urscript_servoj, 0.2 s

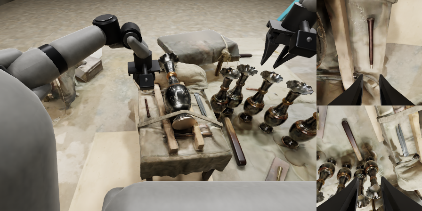R joints -82 70 -61 -93 4 -56 -86, 445 -245 510, 4 9 -100, 34 94 9, 30. L joints -53 39 -41 -94 -21 -46 -96, 511 107 370, 1 0 -100, -15 99 0, 21. Torso joints 15. Base. Camera 63 61 732, 70 0 -71, 0 -100 0
servoj([-1.4278, 1.2159, -1.0581, -1.6264, 0.0763, -0.9727, -1.5038]) # right
rq_move(170) # right
servoj([-0.9296, 0.6842, -0.7214, -1.6458, -0.3675, -0.8056, -1.6840]) # left
rq_move(195) # left
set_torso([0.015])
set_base([0.000, 0.000, 0.0000])

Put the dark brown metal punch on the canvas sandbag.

servoj([-0.9083, 0.6917, -0.7846, -1.6810, -0.4495, -0.7720, -1.5915]) # left
rq_move(193) # left
set_base([0.000, 0.000, 0.0006])
